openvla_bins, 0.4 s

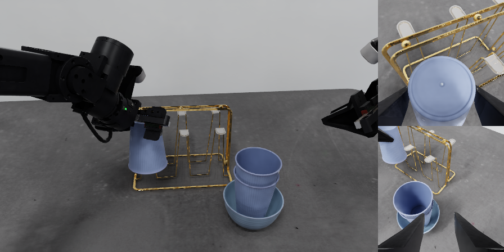R 228 -15 483, -55 19 81, 74 -34 58, 30. L -92 6 630, 31 29 91, 92 15 -36, 63. Camera 482, 0 -86 -50

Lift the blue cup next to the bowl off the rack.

128 128 128 128 128 128 88 128 98 110 127 128 128 66
